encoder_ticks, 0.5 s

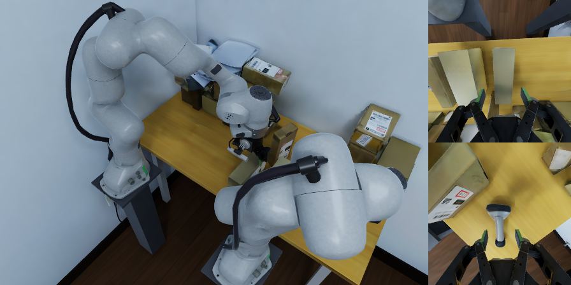R joints 33 -25 -82 -160 -26 153 -75, 311 -512 97, 15 18 -97, 78 -63 0, 70. L joints -8 4 -51 -135 6 138 118, 264 -125 168, 1 1 -100, 0 100 1, 88. Camera -408 -445 1113, 52 39 -76, 60 -80 0
2419,1764,1117,222,1750,3783,1196,70,1961,2094,1468,512,2116,3614,3388,88

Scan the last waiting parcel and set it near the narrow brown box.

2412,1756,1122,217,1750,3778,1193,70,1962,2092,1468,510,2115,3614,3390,88
